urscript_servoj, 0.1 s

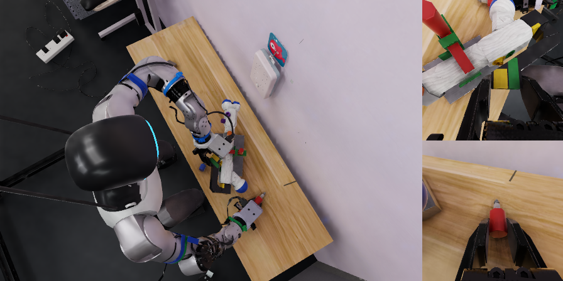R joints -32 -24 -104 112 -111 -33 13, 317 -133 20, 76 42 -49, 49 -87 1, 22. L joints -56 50 -68 -16 -83 48 10, 216 32 121, 14 -51 -85, -81 -55 20, 36. Camera 148 -161 1067, 8 26 -96, 95 -30 0
servoj([-0.5599, -0.4178, -1.8131, 1.9503, -1.9435, -0.5772, 0.2325]) # right
rq_move(184) # right
servoj([-0.9818, 0.8695, -1.1890, -0.2862, -1.4406, 0.8408, 0.1680]) # left
rq_move(140) # left

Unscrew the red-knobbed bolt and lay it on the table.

servoj([-0.5688, -0.3488, -1.8522, 1.8139, -1.9510, -0.6082, 0.3194]) # right
rq_move(255) # right
rq_move(255) # left
